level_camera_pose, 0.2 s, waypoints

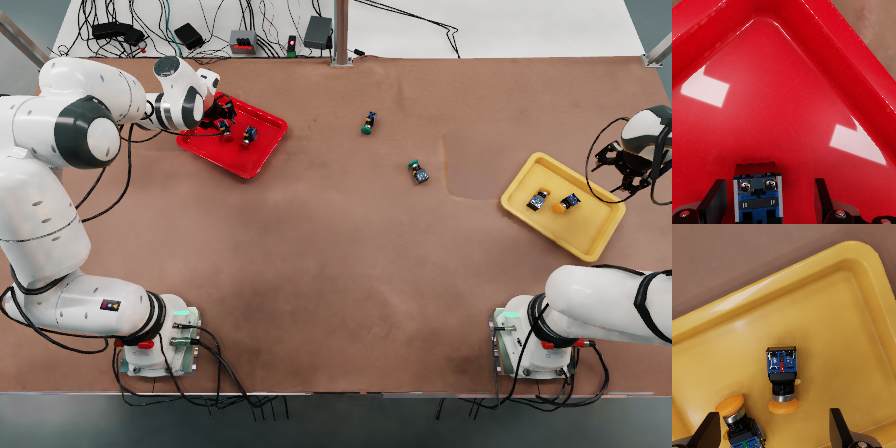R 757 865 443, 0 100 0, 47 0 -88, 72. L -406 1002 741, 10 97 23, 92 -18 35, 60. Camera 1034, -1 94 34, 100 1 0
R689716361500600500547500412072 L398751435510597523592482535060

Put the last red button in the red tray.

R689716361500600500547500412073 L398751435509597522592483535059
